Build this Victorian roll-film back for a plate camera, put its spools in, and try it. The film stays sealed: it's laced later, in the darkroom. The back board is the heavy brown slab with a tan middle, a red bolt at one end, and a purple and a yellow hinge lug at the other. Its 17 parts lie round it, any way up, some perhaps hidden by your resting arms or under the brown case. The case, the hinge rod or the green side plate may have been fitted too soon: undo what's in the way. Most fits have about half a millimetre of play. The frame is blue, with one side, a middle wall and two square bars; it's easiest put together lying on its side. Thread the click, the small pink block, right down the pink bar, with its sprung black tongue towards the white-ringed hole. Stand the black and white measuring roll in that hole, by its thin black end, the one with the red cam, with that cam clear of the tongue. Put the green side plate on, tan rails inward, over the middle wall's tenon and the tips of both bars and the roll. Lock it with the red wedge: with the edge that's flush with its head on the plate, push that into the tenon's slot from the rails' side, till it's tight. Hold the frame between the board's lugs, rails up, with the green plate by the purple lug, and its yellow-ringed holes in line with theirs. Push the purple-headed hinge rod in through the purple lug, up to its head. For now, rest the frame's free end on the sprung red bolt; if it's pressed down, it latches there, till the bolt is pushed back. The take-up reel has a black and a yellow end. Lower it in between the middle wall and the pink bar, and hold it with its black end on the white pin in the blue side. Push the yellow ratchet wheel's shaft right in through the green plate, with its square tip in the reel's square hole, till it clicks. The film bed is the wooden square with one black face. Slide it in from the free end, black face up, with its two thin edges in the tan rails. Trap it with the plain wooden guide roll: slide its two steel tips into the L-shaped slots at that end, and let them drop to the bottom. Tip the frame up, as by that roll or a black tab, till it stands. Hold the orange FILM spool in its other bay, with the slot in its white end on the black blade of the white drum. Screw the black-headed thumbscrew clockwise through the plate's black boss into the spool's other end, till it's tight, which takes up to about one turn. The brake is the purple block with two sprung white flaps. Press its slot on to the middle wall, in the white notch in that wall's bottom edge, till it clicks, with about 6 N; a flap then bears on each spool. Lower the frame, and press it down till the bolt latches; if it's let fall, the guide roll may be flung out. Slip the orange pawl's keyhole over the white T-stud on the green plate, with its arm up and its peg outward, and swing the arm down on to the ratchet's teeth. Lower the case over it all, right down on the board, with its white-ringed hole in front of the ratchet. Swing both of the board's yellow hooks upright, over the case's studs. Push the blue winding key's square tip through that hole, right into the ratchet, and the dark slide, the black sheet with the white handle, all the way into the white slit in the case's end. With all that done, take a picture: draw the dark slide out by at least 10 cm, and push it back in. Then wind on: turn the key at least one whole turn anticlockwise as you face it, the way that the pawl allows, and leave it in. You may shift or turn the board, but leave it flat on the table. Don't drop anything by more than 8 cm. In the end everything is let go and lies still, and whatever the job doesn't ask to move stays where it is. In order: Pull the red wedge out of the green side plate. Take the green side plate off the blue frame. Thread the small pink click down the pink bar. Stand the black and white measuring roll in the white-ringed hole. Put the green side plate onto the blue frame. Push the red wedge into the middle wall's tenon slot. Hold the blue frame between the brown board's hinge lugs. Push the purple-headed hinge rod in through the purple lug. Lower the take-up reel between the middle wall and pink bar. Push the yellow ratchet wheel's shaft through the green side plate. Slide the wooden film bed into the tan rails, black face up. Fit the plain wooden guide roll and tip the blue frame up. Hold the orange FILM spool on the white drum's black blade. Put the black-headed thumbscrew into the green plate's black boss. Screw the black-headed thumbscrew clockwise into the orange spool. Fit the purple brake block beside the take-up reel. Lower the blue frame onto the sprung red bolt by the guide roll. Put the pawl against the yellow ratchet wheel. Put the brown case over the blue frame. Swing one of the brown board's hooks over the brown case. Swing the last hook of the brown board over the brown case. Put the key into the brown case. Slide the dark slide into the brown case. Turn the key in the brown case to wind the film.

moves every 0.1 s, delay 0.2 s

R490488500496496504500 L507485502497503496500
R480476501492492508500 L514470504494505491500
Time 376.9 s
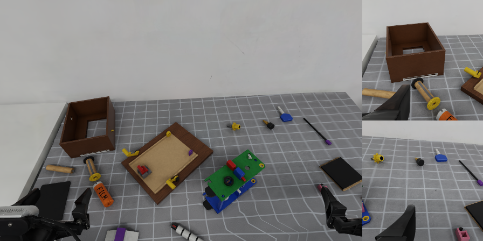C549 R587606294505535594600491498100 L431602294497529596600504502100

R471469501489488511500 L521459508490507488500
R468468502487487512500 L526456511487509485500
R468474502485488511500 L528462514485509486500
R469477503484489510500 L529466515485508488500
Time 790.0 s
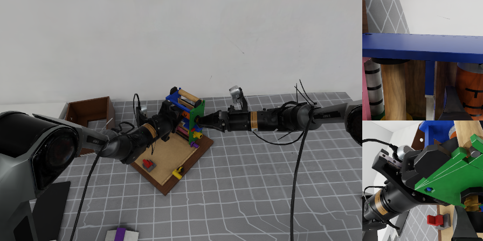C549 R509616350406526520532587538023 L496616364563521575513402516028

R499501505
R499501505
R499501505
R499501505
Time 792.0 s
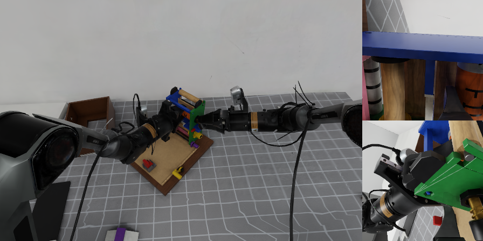C549 R509616350405524519529589535041 L496616364563520575513402516028

R521496495503500497500
R525496493506500494500
R519499491511500489500
R512501492515500486500
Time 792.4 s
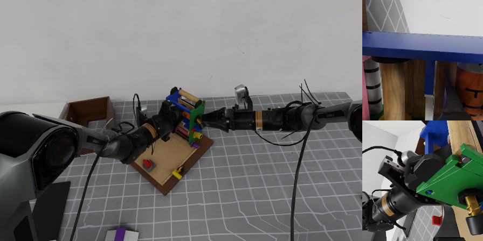C549 R513615350405524521531588537041 L496616364563520575513402516028

R507504494516500484495
R504506495517501483495
R503507495517501482500
R502507495517501482500
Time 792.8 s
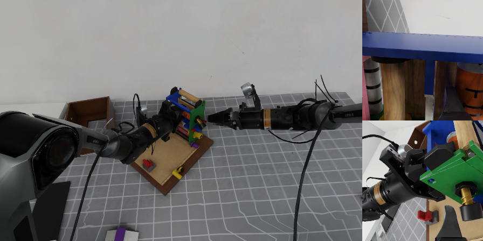C549 R517613349409532526541576550038 L496616364563520575513402516028

R502505497517501483500
R502504498517502484500
R502503498517502484500
R502503499517502484500
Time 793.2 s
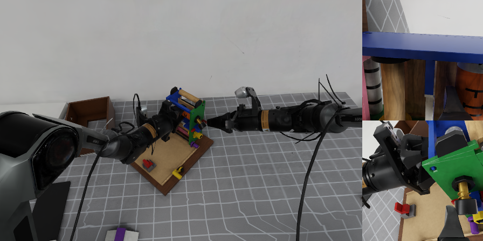C549 R517613348416542534553555564037 L496616364563520575513402516028

R502503499517502484500
R502503499518502484500
R501503498518503484500
R501503498517503484500
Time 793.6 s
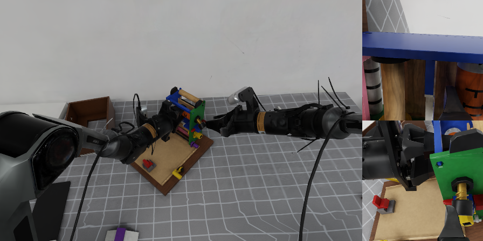C549 R517612348424547544561530573037 L496616364563520575513402516028

R501503498517503484500
R502504498517502484500
R501504497516502484500
R501504496516502484500
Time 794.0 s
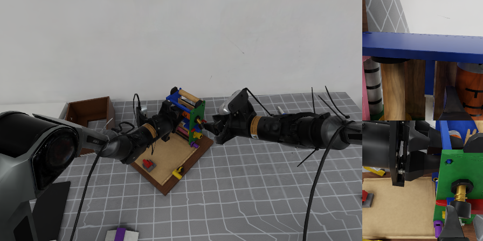C549 R517611348431549554565507576037 L496616364563520575513402516028

R501505496515502485500
R501505496515501485500
R501505496515501485500
R500504496516501485500
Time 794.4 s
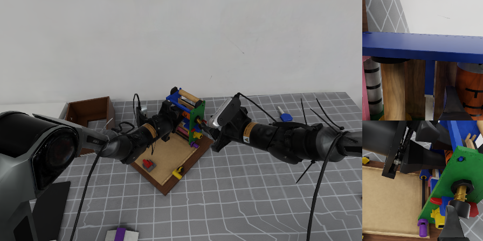C549 R516610347441548565564478574037 L496616364563520575513402516028

R500503497517502485500
R500503499518502484500
R501505500518502484500
R502507500517502483500
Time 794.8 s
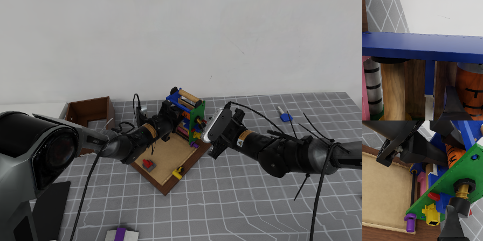C549 R515610346449544574558454567037 L496616364563521575513402516028

R503507500517503484500
R503506500517503484500
R504505500517503484500
R503505500517503483500
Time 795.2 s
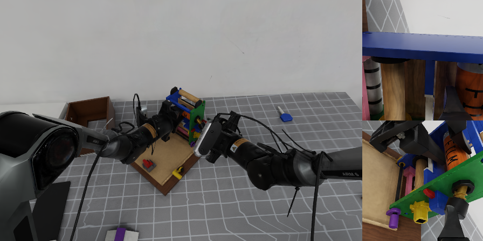C549 R514610346457536583548431554037 L496616364563521575513402516028

R502505500517502484500
R501505501517502484500
R500504502518501484500
R498503503518501484500
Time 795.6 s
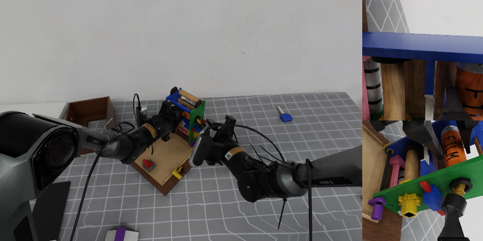C549 R514610346465526590535415538037 L496616364563521575513402516028

R498502502512501490500
R499500501507500496500
hold
hold
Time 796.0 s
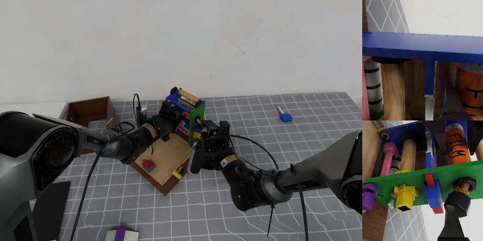C549 R514610346469516594521405523037 L496616364563521575513402516028

hold
hold
hold
hold
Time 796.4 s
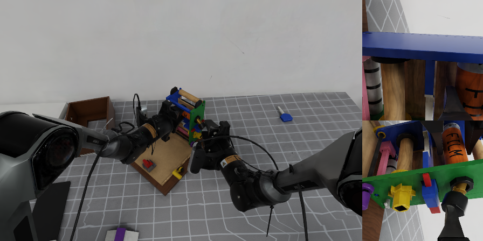C549 R514610347469514594520404521037 L496616364563521575513402516028

hold
hold
hold
hold
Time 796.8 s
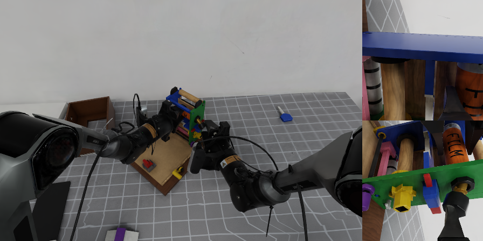C549 R514610346469514594521405521037 L496616364563521575513402516028

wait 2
R499500503
R497501505
R496501506
R496500509
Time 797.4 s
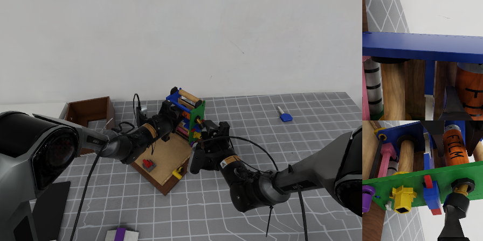C549 R513610346468514594521405521037 L496616364563521575513402516028

R497501510
R498501510
R498502510
R497501511
